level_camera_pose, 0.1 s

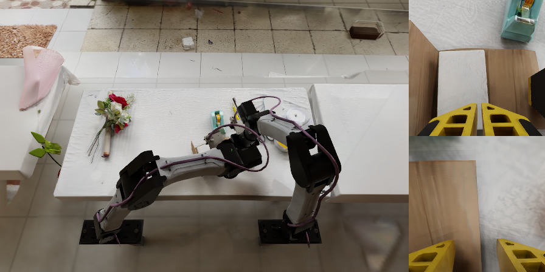R 135 894 415, -28 96 2, 91 25 34, 35. L 46 819 355, -18 78 60, 92 -7 37, 3. Camera 911, 0 88 47, 100 0 0
R534724354472596502591525534035 L512705339482578560592493537003

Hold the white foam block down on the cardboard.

R532724355469595504589527537036 L506713338472573562592502539002
